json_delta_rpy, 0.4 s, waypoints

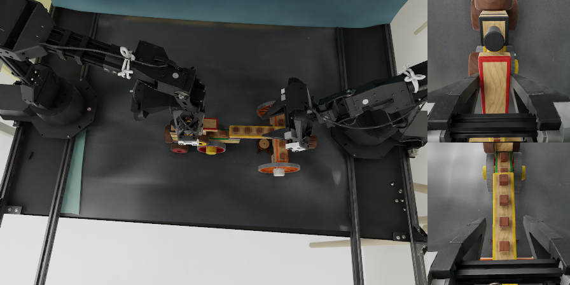R -70 -138 163, -6 74 -67, 100 7 -1, 42. L -77 49 163, -1 0 -100, 100 2 -1, 30. Camera -307 -14 811, 27 1 -96, 7 -100 1

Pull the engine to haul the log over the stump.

{"right": {"position": {"x": 0.0, "y": 0.0, "z": -0.3}, "grip": 0.66}, "left": {"position": {"x": -4.9, "y": 125.9, "z": -2.4}, "rotation": {"roll": 0.4, "pitch": -0.3, "yaw": -0.4}, "grip": 0.00}}
